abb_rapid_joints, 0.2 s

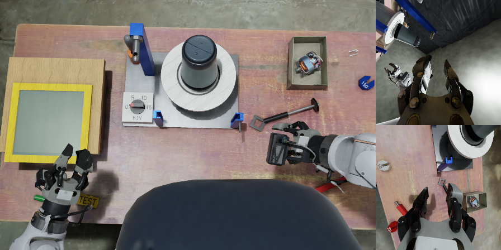R joints -38 -6 13 -122 -57 -26 15, 316 -198 178, 28 59 -76, 96 -13 25, 45. L joints 145 -62 -97 -121 -72 -21 -36, 259 270 286, 94 -32 10, 16 69 70, 27. Camera 188 23 1067, 17 0 -98, 3 -100 0
T_ROB_R: MoveAbsJ [-38.5,-6.4,12.8,-122.1,-56.8,-25.6,15.4], vmax, fine, tool0;
T_ROB_R: g_MoveTo 45.0;
T_ROB_L: MoveAbsJ [145.4,-62.4,-96.8,-121.4,-72.4,-21.4,-36.1], vmax, fine, tool0;
T_ROB_L: g_MoveTo 27.0;

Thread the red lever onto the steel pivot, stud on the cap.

T_ROB_R: MoveAbsJ [-38.8,-4.5,11.9,-123.2,-60.0,-28.7,17.3], vmax, fine, tool0;
T_ROB_L: g_MoveTo 28.5;
